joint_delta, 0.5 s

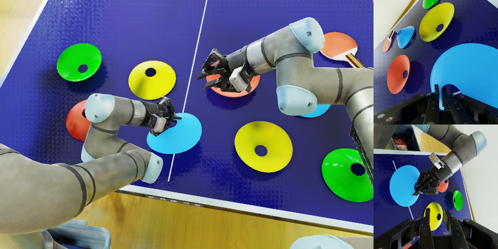R joints 88 -90 107 -118 -47 30, 515 -2 306, 15 69 -71, 39 61 69, 30. L joints 64 -75 132 -184 -115 -89, 500 91 112, 30 -60 -74, -73 35 -59, 7. Camera -3 24 1023, 47 3 -88, 1 -100 -3

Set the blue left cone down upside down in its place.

R500500500500500500499 L470514538451545709493
